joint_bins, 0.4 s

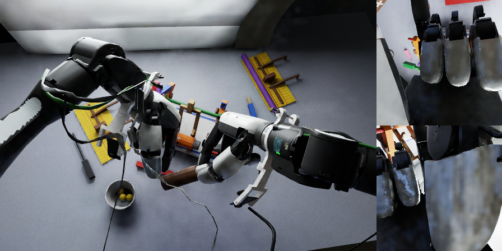R joints -11 -59 38 -36 -44 39, 320 4 173, -29 84 -46, -81 4 59, 20, tips 23 96 79, 27 53 85, 23 74 8, 40 72 -2, 58 70 -13. L joints 9 -80 86 -21 71 43, 332 85 157, -86 -44 -28, 41 -25 -88, 38, tips 34 -105 70, 36 -45 78, 15 -76 6, 30 -74 -6, 46 -72 -18. Camera 166 40 744, 40 -2 -92, -6 -100 0

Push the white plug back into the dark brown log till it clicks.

137 130 123 135 112 128 0 128 128 128 128 128 128 128 128 128 128 128 128 128 128 128 123 141 116 131 123 129 117 128 128 128 128 128 128 128 128 128 128 128 128 128 128 128
